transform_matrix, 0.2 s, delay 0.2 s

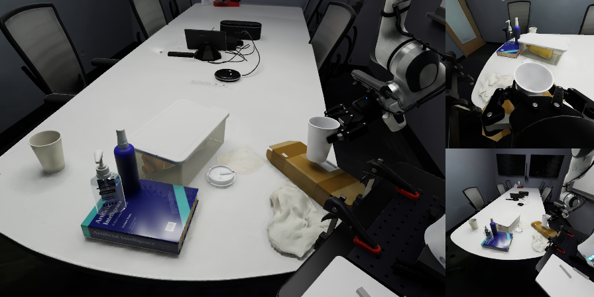R 392 -181 166, 48 73 -49, 81 -58 -7, 81. Camera 79 543 610, 57 -59 -57, -70 -72 5
matrix: 0.334 0.813 0.477 0.392 0.364 -0.578 0.730 -0.181 0.869 -0.070 -0.489 0.166; gripper: 0.081

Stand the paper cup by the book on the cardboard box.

matrix: 0.289 0.821 0.493 0.394 0.343 -0.569 0.747 -0.183 0.894 -0.047 -0.446 0.148
